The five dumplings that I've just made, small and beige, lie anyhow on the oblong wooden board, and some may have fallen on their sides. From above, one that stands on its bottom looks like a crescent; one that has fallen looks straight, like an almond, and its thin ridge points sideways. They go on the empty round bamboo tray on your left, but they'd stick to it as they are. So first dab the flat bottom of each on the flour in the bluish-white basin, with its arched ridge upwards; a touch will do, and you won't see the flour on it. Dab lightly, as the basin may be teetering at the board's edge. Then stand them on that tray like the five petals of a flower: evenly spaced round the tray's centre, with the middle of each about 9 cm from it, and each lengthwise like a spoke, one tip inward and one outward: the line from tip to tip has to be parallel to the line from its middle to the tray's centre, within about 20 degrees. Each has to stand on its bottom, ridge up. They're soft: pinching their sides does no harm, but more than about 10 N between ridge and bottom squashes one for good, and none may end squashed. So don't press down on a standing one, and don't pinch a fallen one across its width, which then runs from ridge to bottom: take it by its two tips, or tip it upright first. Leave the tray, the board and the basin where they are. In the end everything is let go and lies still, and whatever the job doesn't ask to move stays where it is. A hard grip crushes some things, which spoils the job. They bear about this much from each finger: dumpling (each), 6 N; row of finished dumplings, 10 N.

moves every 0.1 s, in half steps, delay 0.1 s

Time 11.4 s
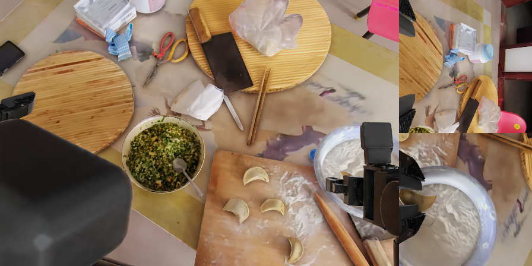C565 R578715317506592540600496495022e570653221 L408679363542557570585502447083e384672248

R431468463502520499500e483510470
R431480463503518501500e482508462
R435496466502518499500
R430508470501514502500
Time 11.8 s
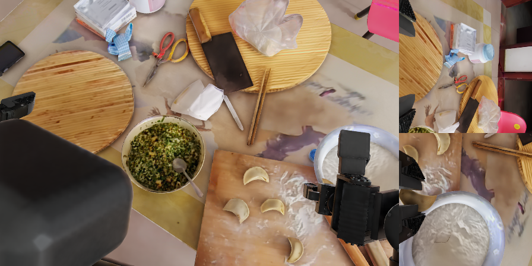C565 R564711311512591540598495482022e567654216 L408679363542557570585502447083e384672248

R455508482501508502500e503488471
R458512483500508500500e504486469
R447516476502512499500
R426522471501512504500
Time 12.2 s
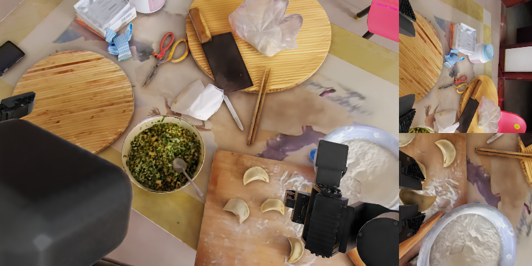C565 R554713307514590540597497474022e563656210 L408679363542557570585502447083e384672248

R458512483501508502500
R459514485502508499500
R450518480502512499500
R426524471501512504500e450518467
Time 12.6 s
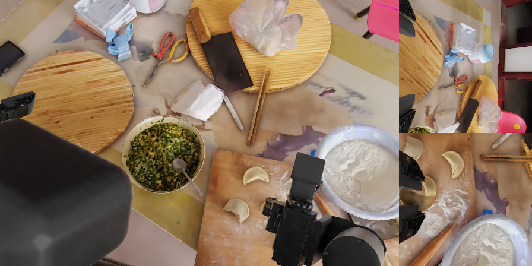C565 R544716303516590540595498468022e555660204 L408679363542557570585502447083e384672248

R458514483500508500500e474506480
R453514481501506502500
R448518480503512501500
R427524473501514504500
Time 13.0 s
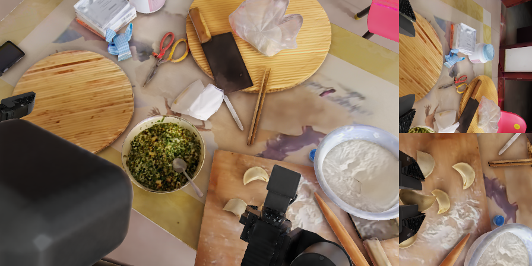C565 R534720299519589540592498460022e546662199 L408679363542557570585502447083e384672248

R453514483501508502500
R453514481501506502500
R448518480502512499500
R424524472501512504500e425502467
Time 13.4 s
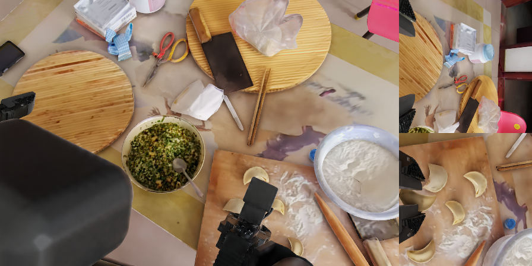C565 R523724295524589540588498452022e535664194 L408679363542557570585502447083e384672248

R452514483501508504500e450500480
R460524484499508504500
R468532488502512499500
R457538481501510502500
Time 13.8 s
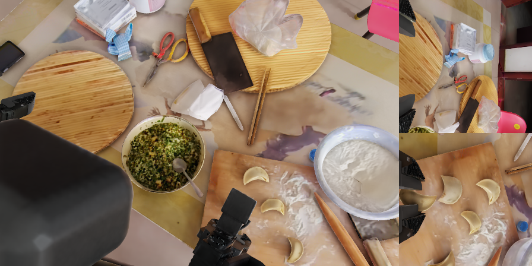C565 R516728292526588539585499447022e526664190 L408679363542557570585502447083e384672248

R464530483501508502500
R474524488498506501500
R485522493e505502502
R495520498500504500500e515502505
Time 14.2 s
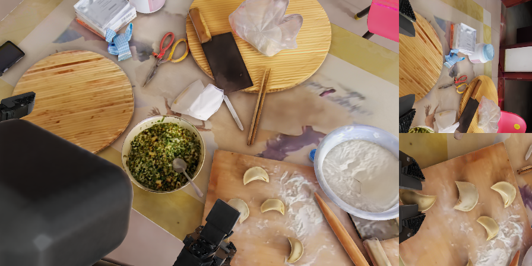C565 R511734290526589538582500443022e523663188 L408679363542557570585502447083e384672248

R500518500
R500514500
R503512501
R503512501
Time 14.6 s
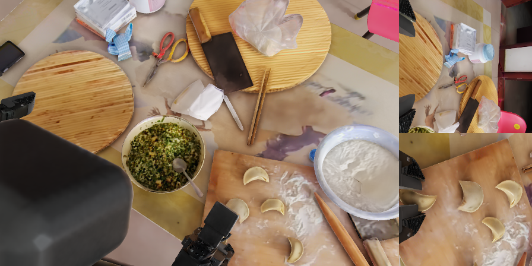C565 R510736290526589538582500442022e524663189 L408679363542557570585502447083e384672248

R501512502
R500512500502502499500e515502505
R501506502e517502507
hold
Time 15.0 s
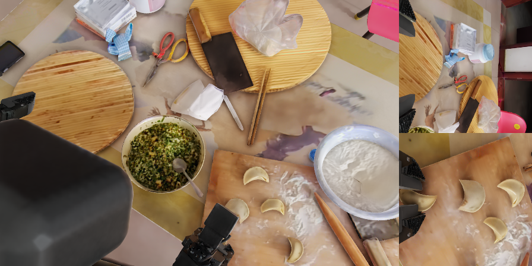C565 R510738290527588539581501442022e525663189 L408679363542557570585502447083e384672248

hold
hold
hold
R502500499500500500530 L500498500500500500495
R502498499500500500530 L500496500500500500495
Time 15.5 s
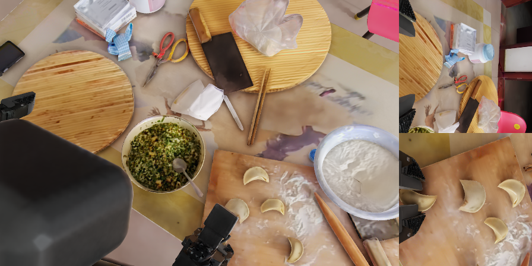C565 R510738290527588538581500442028e526663190 L408679363542557570585502447083e385673248

R500488500500500500523 L527504505500492500495
R500480500500502500510 L555514510498486501495
R502476499500500500500 L580516510497486499495
R502474499 L581512512499486498495
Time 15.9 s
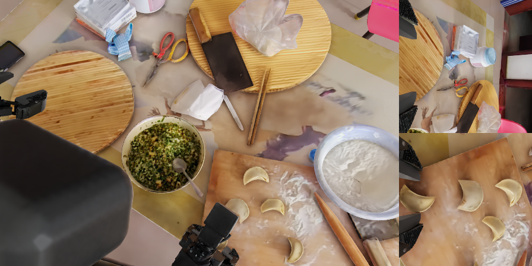C565 R510734290527588538581500442051e527663189 L417682365533559574590503457075e391675250

R506472500500496500500 L584512508499486498495
R504482501 L557506505499492498495
R511484500501496502500 L561506504499492498495
R512484498499494504500 L560514506498484501495
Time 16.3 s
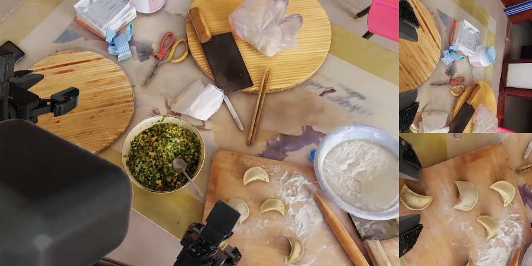C565 R512731289524589539583502444052e529662189 L428685367525559577594503467069e401676253

R519480500499492503500 L584516502497488497495e531504515
R513486500 L558508501497494499495
R515490501501496502500 L554510498497494499495
R515494499501492504500e510490492 L563514499497488499495
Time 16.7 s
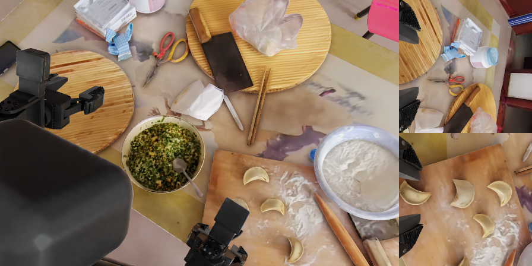C565 R514728289520590539585503448052e533661188 L441687367519560577597502474064e405677255

R521494499501492502500e512490492 L573518497497488499495
R514494497 L551512499497492499495
R519494500501494502500 L558514490497496499495
R520496497499492504500 L562514489498492501495
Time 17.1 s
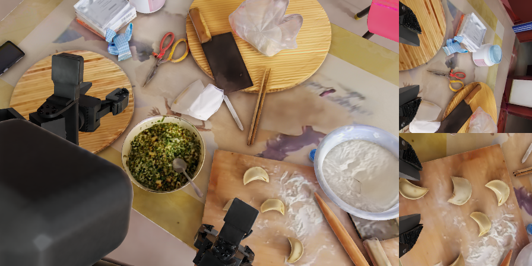C565 R517727289517590540588505452052e536659188 L451690366513561578598502482058e407677258

R531496497499492503500 L580520480495496498495
R521498499 L553512487496498499495
R523498498500496500500 L551512482496498499495
R520498497501494502500 L559512475497496499495e504500511
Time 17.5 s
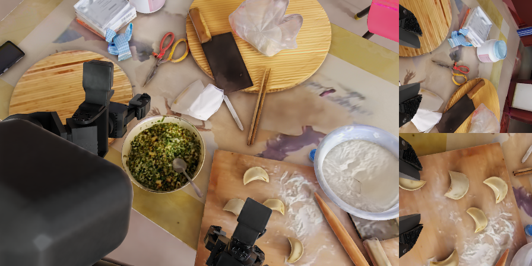C565 R521727289514591540589506455052e541657187 L461692364510563577599502486053e408677259

R529498498501494502500 L573518466496500499495
R518498498 L549514476496502501495
R522500496498496501500 L547510472496502499500
R521500494499494503500 L551512465e501500510
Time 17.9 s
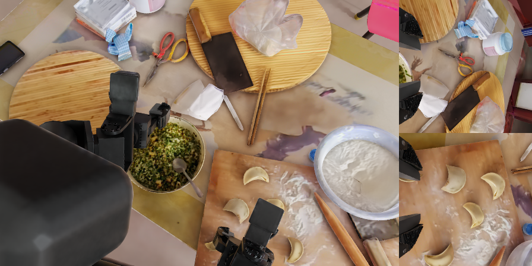C565 R526727288511591541591508459052e546654187 L473696357509566575599501487047e410677261

R531500497500494500500e518486496 L563516456496504499500e501500510
R520502495e508492497 L542512468496504501500
R520502497499496503500 L539510467496506499500
R522502496499492504500 L546512456496506499500e503500503
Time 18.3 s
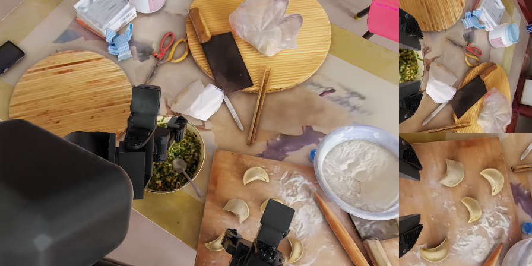C565 R529727288508591541592509462052e549652187 L481698351511567573599501484047e411677261

R532500495498492501500 L553518445494506502500e503500503
R521500494 L538512463496506501500
R520500497499494503500 L535510462496508499500
R522502496499492504500 L538512450496508499500
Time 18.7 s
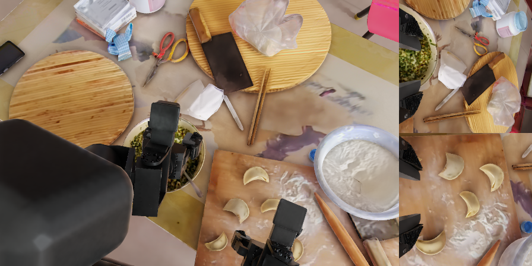C565 R534727287504591541594511467052e555648187 L490701341514570570598500480047e412677261

R532502495498494501500 L545516437494510502500
R520500495 L531512455494508502500e501500504
R520500497499496503500 L531510457496508499500
R521502494499492503500 L533510450496510501500
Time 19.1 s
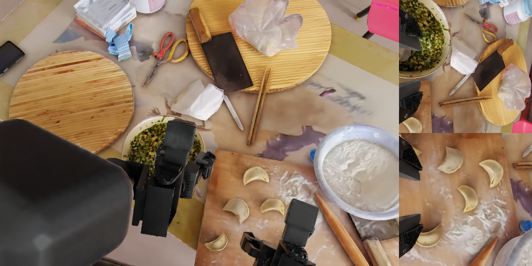C565 R539727287501592540595512470052e559645187 L497703331518573567597500474047e413677259

R530502496498494501500 L538514435494512502500
R520500495 L526510455496508501500
R520500497499496503500 L526514453496510501500
R521502494499492503500 L528518443494512502500
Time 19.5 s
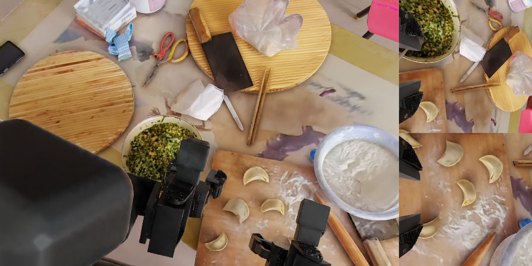C565 R542727286498592540595514473052e562642188 L502705322521574564595501468047e414677258

R532502495498494501500 L533522433492514503500
R521500494 L522514454494510502500
R520500495499496503500 L518520455496512501500
R520500495499492503500 L517532447496514501500
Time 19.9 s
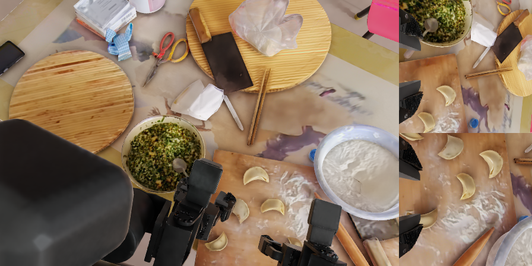C565 R547727286495592539596515477052e565639189 L508710310526577558591500459047e413677257

R530502496498492501500 L518542436494516502500
R520502497 L510528456495510504500
R520502495498494501500 L505532460495510504500
R515500495499492503500 L504538458494514502500
